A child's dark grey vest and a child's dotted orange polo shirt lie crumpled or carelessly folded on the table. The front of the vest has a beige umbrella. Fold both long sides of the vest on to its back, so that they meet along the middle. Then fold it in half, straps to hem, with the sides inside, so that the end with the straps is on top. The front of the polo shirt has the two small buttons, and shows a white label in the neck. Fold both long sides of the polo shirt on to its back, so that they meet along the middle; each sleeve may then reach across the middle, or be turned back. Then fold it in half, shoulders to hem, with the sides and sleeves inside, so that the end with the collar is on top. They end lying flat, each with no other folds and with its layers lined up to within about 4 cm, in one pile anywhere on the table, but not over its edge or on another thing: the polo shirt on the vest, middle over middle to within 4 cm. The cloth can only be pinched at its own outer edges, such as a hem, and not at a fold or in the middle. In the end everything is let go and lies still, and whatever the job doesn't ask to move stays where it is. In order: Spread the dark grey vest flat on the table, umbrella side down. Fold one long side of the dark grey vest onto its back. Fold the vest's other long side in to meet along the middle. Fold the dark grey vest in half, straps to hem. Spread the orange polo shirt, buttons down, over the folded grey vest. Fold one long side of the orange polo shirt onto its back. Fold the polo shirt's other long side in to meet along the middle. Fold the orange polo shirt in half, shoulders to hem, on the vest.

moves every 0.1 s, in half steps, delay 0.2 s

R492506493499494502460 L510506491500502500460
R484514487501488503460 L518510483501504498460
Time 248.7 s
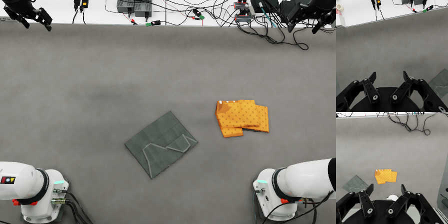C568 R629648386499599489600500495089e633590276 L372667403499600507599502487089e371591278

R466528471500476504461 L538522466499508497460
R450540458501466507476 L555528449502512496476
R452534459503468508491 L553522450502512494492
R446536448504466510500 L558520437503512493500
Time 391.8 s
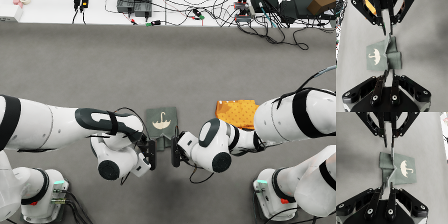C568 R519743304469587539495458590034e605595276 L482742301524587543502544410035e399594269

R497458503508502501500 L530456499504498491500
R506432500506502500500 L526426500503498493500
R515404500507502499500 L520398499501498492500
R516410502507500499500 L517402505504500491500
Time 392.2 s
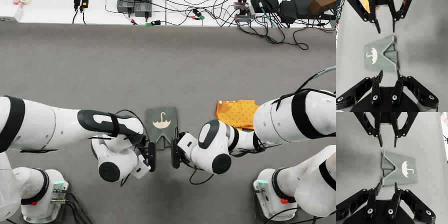C568 R519742303469587539496458591049e607594274 L482743300523588542502543410050e398593268

R517426507509500499500 L516416509505500489500
R514450508508502501500 L517438507505500489500
R510470508506502500500 L520458504503500493500
R504480506 L524468503501502492500
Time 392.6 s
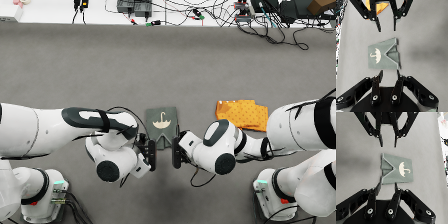C568 R521733302469586540496457590049e612592269 L482734300523587543503544410050e393591264

R500484506 L527472502501502492500
R499484508 L526472504501502492500
R499484508 L523476507502500494500
R503488510 L517482507
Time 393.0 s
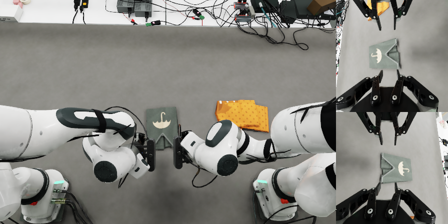C568 R521732302469586540496457590049e614591267 L482732300525587543503543410050e391590263

R503494508 L509492504
R506498507
R503502503 L498506499
L498506499
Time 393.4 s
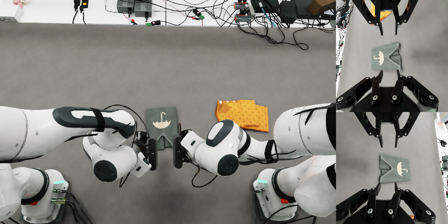C568 R521730303469586541496455589049e615590266 L485730301527586544504544410050e390590262

L498506499
L498506499
L497506501
L497506501
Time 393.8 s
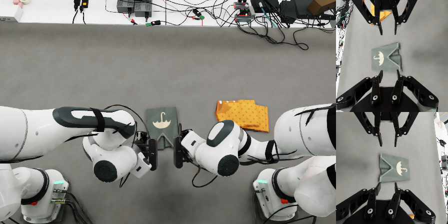C568 R521730303469586542496455589049e615590266 L485730301527586544504544410050e390590262

L497506501
L497506501
L497506501
L498506499
L498506499
R522496505495500496500 L488492519492498503500
R547488511491500490500 L475478540484494507500
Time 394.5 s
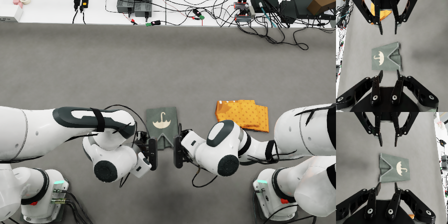C568 R521730303469586542496455589049e615590265 L485730301526586544504545411050e390590263

R574490519486500486500 L463472565477492508500
R593490525486500488500 L456464581474492507500
R574486519491500494500 L465464564482494501500
R578488516491500496500 L464462561485494500500
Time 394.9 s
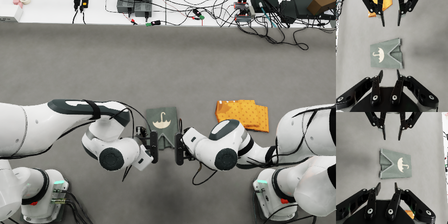C568 R528731306478590537494461592049e618590264 L481730308517592535506535406050e389590263

R580492515488502493500 L463462558482492501500
R563492510489500495500 L472466543487496501500
R566494512489500495500 L464464557486494503500
R571494512490500494500 L461462564484492507500
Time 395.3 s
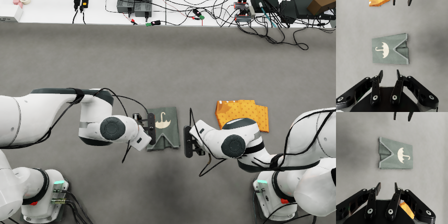C568 R540732310484594531493467594049e624589261 L476728317513596525508524403050e387590264

R573496512490500494500 L464462567484490508500
R582496516489500491500 L465458576481490510500
R588494517487502488500 L467458582479490509500
R594494519486502488500 L465460587477490510500
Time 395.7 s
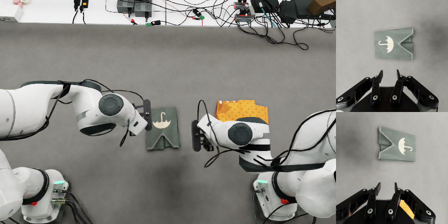C568 R550733313489596525493474596049e629588259 L469726325507599515512514402050e385589265

R567492510490500492500 L478470571484492507500
R567492510490500492500 L485480563489492506500
R572496510489500491500 L492490553490494504500
R585498515486502488500 L492492551489494506500
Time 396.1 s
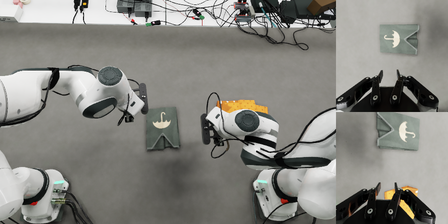C568 R562734316496598519492481598049e634588259 L463721335503600505516505401050e385590267

R566494514489500491500 L496494546491494505500
R567494516489502491500 L499494540497496503500
R572496519487502490500 L505494530
R586498522486502488500 L506494522
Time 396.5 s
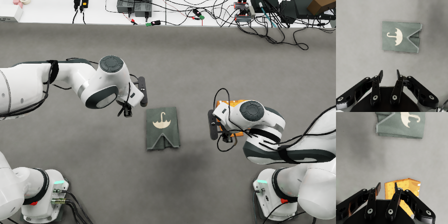C568 R574735318503599512492488599049e638588259 L461721338500600500518500402050e386590269

R568494523490502492500 L505494519
R569494526490502492500e529502503 L503492519
R572494529489502489500e525502508 L504494517
R585494535486502486500 L502496512
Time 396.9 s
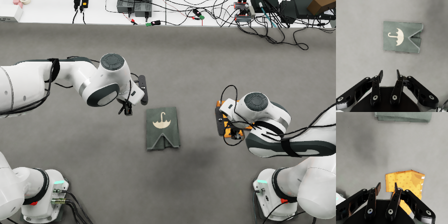C568 R585736320509599504493496600049e640588259 L462721340500600500518500402050e387591270

R566492533491500490500 L502500505
R568492539492500488500
R578496542492500484500
R589500547489500480500
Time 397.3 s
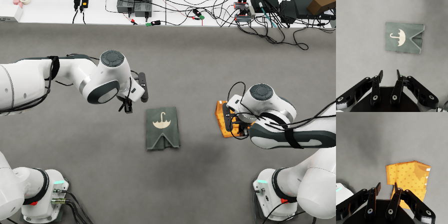C568 R594737322514599497495504600049e642589260 L462720342500600500518500402050e387591271

R576500546492500484500
R573506549492498482500
R569510548493498480500
R568512545494498478500
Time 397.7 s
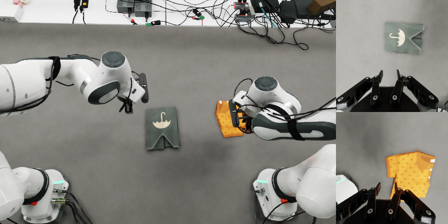C568 R605736324518598489497512599049e642589261 L462720341500600500518500402050e388591271

R564512545494498478500
R558512543495498481500
R550510542496496483500
R546508540498496484500
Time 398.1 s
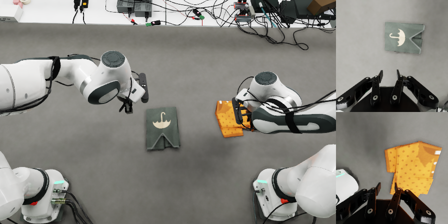C568 R611738326524596483498518598049e639589265 L462720341500600500518500402050e388591271

R543506537498496484500
R543506537498498484500
R543506537500498485500
R541506536499498487500
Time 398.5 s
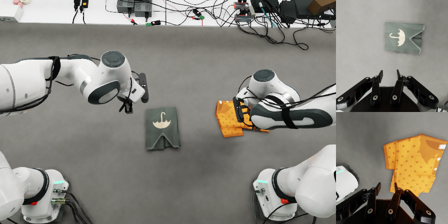C568 R614739327527594480499521598049e636589268 L462720341500600500518500402050e388591271

R536504534501496487500
R532502533502496490500
R527500530502496490500
R527500530504496491500
